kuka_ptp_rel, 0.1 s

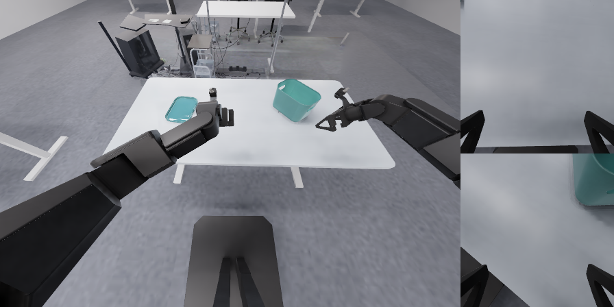R joints -44 53 47 -59 -64 38 48, 634 -400 201, 40 37 -84, 58 -81 -8, 99. L joints 42 -18 -61 91 42 58 -64, 632 79 200, 54 -7 -84, 0 -100 9, 99. Torso joints 14. Base. Camera 218 25 629, 50 0 -87, 0 -100 0

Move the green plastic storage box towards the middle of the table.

SET_base({forward 5.0, left -0.7, turn_left -0.02})
